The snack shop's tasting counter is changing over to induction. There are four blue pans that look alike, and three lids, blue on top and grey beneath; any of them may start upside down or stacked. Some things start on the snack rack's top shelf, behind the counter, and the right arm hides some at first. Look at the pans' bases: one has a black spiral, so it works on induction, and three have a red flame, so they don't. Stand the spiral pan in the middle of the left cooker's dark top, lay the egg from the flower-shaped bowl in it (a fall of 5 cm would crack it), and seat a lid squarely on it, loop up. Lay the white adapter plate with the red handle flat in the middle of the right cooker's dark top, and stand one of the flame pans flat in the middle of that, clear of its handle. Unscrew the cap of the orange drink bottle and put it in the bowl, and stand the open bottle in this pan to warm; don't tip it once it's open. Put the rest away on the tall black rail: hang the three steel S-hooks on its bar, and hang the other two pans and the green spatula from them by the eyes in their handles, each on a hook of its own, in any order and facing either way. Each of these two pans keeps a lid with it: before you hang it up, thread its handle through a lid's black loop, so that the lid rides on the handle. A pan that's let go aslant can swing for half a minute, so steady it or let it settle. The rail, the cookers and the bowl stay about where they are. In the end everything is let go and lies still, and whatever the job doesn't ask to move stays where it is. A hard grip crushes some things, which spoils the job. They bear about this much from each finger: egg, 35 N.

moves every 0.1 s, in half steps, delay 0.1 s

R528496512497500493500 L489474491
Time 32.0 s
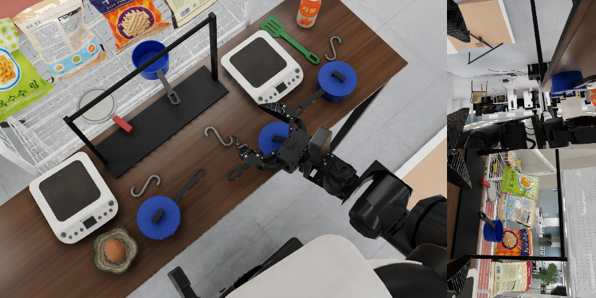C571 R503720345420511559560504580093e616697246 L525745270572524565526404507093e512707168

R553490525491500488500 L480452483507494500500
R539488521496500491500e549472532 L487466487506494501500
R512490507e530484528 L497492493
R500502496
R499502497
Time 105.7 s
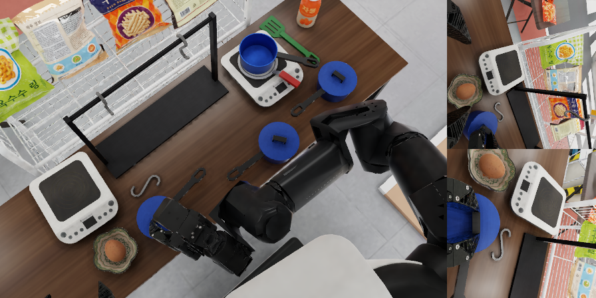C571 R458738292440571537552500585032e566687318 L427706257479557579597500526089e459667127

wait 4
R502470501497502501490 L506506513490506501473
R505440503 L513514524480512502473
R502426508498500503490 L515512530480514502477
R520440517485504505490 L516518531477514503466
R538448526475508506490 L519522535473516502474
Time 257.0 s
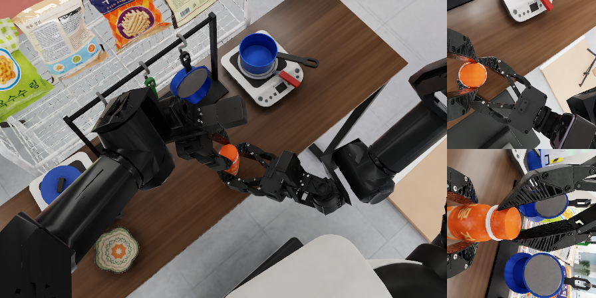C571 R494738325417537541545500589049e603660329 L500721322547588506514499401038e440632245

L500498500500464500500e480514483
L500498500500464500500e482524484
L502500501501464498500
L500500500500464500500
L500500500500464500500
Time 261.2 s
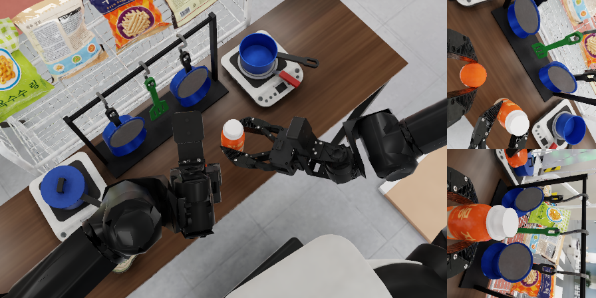C571 R496720333415538536539500592049e620646323 L481706310494588547599501512038e425647223

R509452536500494500490 L453486462503492499500e471470443
R509438550503494502490 L440486457502490501500
R506458532 L465492469
R510466541502496501490 L465498469500494500500
R512470549499490502490 L454502460500494500500
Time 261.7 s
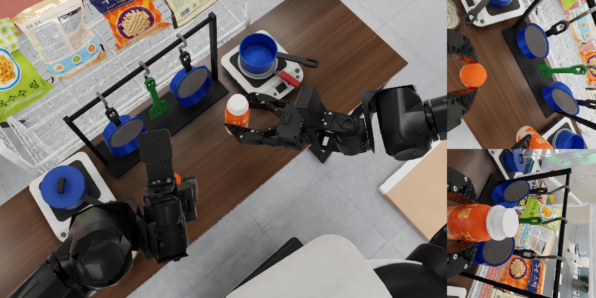C571 R498709341413538531533500594049e629641316 L470703302491588547598500519038e419643211

R519466572502494501490 L444504454501492498500e482490429
R513478552 L464502471501494498500
R513486552503496499490 L464512471500494500500
R518492560500490500490 L457522462500492500500
R523490582502492501490 L446530454500490500500
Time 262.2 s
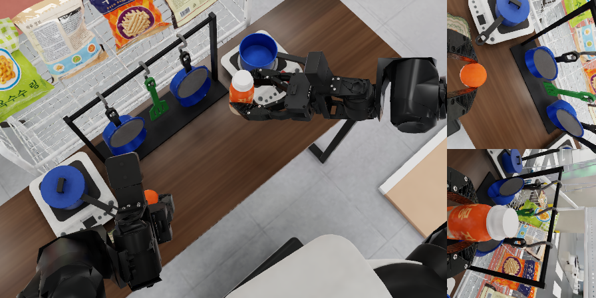C571 R501704353410538523525501597049e632640313 L458705293488587547597500525038e416642197

R518492560 L468522469
R514500555503496499490 L472532473498496499500
R513506559500490500490 L469546470498496499500
R519508577500492500490 L463556464498494499500
R515506556 L478538475
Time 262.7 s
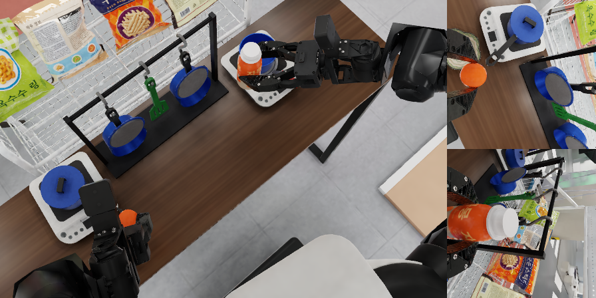C571 R505704368409538515517500599049e629640316 L448713285485587546595500530038e416645185

R515510553503494499490 L481540477498496499500
R514518558500490500490 L475552476501494498500
R522526572500492500490 L470564468499494497500
R518522551 L482544475
R517524553501496498490 L482544480498496499500e507522476
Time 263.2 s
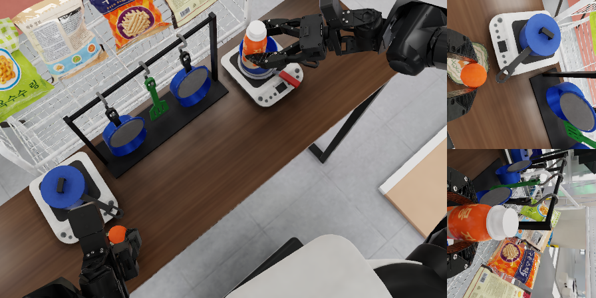C571 R508707382408537508509500600049e621641323 L441725280484587546594500534038e417648176

R517528557501492498490 L476554478500496500500e509526473
R521530566501494498490 L474560473498494499500
R519524549501496498490 L483538482
R513514524 L493536489
R506504509 L496538495
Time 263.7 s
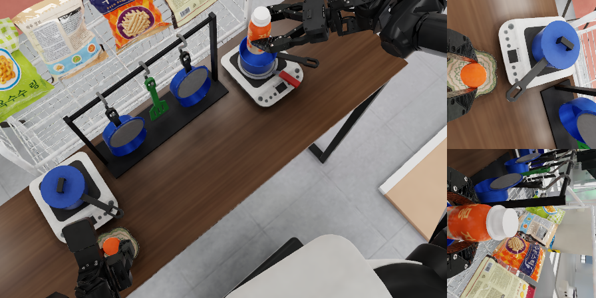C571 R511713393407538503503500600049e611644329 L436736276482587545593500537038e419652172

L500538493
L502522497
L504518498
L503520499
L504520498
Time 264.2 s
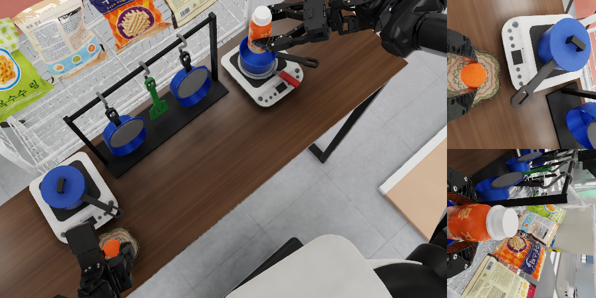C571 R512713393408538503503499600049e611644330 L435743275482587545593500537038e419654172

L503518499
L503516499
L504518498
L503516499
L503510499
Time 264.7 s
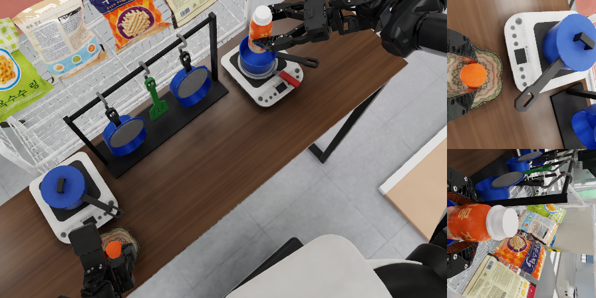C571 R512713394408538503503499600049e611644330 L435747275482587545593500537038e419656172

hold
hold
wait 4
R500518500 L500500500500500500514
R501536498 L500500500500500500509
R502550497 L500500500500500500506
